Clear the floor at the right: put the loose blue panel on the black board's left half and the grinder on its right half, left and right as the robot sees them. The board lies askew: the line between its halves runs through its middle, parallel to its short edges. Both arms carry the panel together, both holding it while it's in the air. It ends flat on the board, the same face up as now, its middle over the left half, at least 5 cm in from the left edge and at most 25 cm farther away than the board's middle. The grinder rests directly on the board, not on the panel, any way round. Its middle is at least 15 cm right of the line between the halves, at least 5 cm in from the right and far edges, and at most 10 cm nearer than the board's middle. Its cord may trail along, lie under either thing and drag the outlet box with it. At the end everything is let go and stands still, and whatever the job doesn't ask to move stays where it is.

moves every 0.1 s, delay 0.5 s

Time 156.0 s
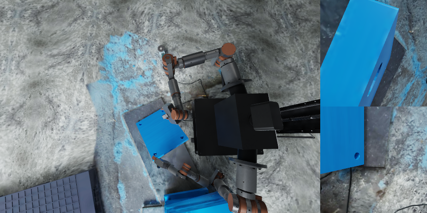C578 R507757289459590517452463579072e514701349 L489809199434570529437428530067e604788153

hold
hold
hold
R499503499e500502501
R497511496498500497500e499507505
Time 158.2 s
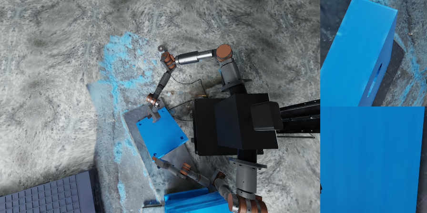C578 R477822290478593470447514584072e522738381 L489810199434569528437428530067e606788153

R499506506e502502502
hold
hold
hold
hold
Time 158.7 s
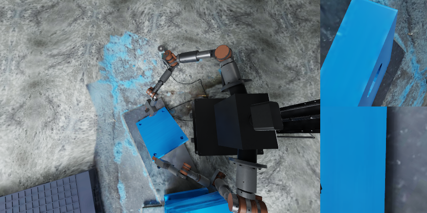C578 R470837302472590467449515585072e527745390 L489810199434569528437428530067e606788154

L501504499e506500505
L501513497502501502500e519500517
L503522493503500504500e533499529
L509530486503497504500e538496536
L512530483502496503500e535494534
L511522488501497501500e522495523
L505509495e508498509
L501502498
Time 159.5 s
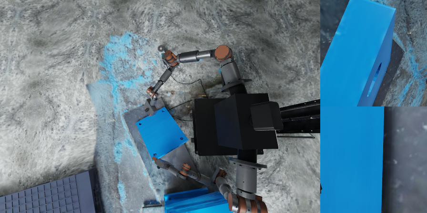C578 R470838303472590467449515585072e528745390 L489814197432567530440426530067e611788158

hold
hold
hold
L500505500e502499502
L501518499501501502500e506498502
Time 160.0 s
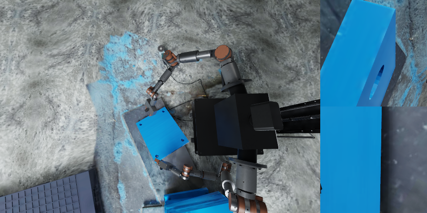C578 R470838303472590467449515585072e528745390 L494824193429563530442423525067e623786170

L504531495502500504500e512497500
L508538489502498503500e514497499
L510536486502496503500e512497499
L508524488501496502500e509498500
L504511495e503499500
L500501499
hold
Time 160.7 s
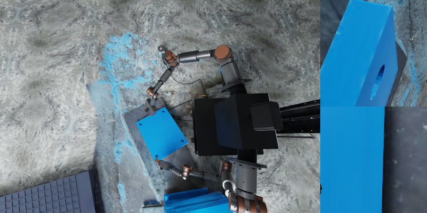C578 R470838303472590467449515585072e528745390 L495835190425559531446419524067e626785170

hold
hold
L500503499e499500498
L500510499500501500500e497501501
L500519499e493501506
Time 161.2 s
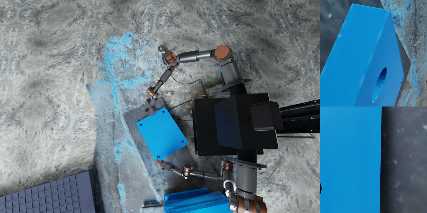C578 R470838303472590467449515585072e528745390 L497842188423557529446418521068e629784170

L499524498500501500500e491501508
L500527498e490501509
L500526498e491500510
L501523498501498499500e491500509
L501518498e494500507
L501511500e496500505
L500504500e498500502
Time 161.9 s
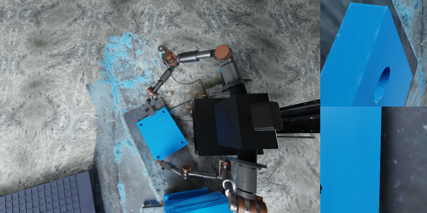C578 R470838303472590467449515585072e528745390 L497852186424557530448418523068e626785173

hold
hold
hold
hold
L503501497
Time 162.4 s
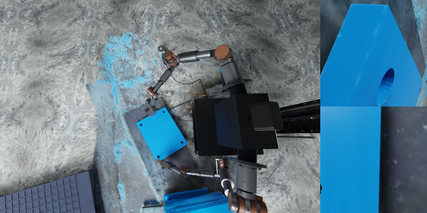C578 R470838303472590467449515585072e528745390 L498860186424558529447418522068e623785176

L506501494
L508502493
L508503492e510501478
L507501492e510501477
L508499493
L507500493
L506500494
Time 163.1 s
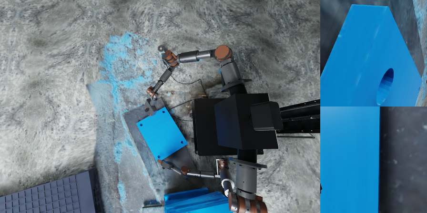C578 R470838303472590467449515585072e528745390 L499860185424557530447418521068e625785173

L506495495
L506490494e510498491
L505489494e510498489
L506490495
L505491496
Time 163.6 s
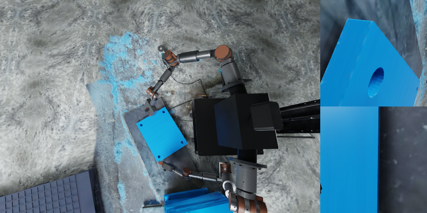C578 R470838303472590467449515585072e528745390 L502859181423556529447417520068e629785167

L503496497
hold
hold
hold
hold
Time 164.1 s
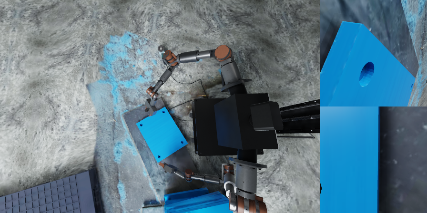C578 R470838303472590467449515585072e528745390 L504853179423556530447417520068e632784164

hold
L497492503e500500502
L490470509501502501500e499500505
L484448511501503501500e497501508
L484438504500500501500e496501510
L488443497499498501500e497500510
L494463495499498500500e497500506
L498485498e499500502
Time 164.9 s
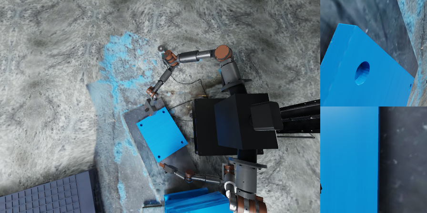C578 R470838303472590467449515585072e528745390 L503847180423556531448417521068e633784165

L500497500
hold
hold
hold
R503504503501500500460
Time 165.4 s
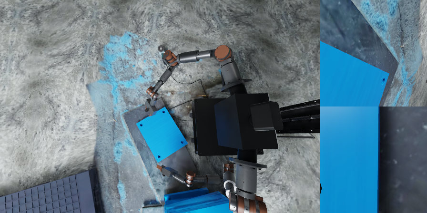C578 R470838303472590467449515585072e528746390 L498824180423556529448417520068e631784169

R507508505501500499460
R509510506501501499460
R506508505501501499464
R506507505501500499482
R508509506501500498500
R508510507
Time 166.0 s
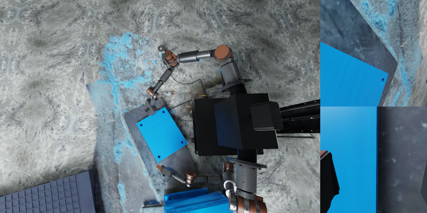C578 R470839304472590468450515585043e528746390 L498824180423556529448417520068e631784169

R506507504501500499500
R507508505502500499500
R508509506501501498500
R508509506
R506507505501500499500
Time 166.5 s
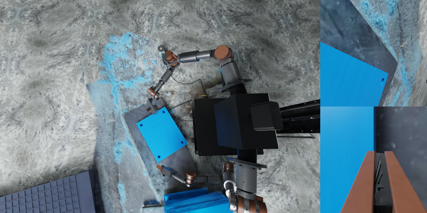C578 R475844307474592469451515586000e529747392 L498824180423556529448417520068e631784169

R507508505502500498500
R507509505
R508509506501500499500
R507507505
R503508502
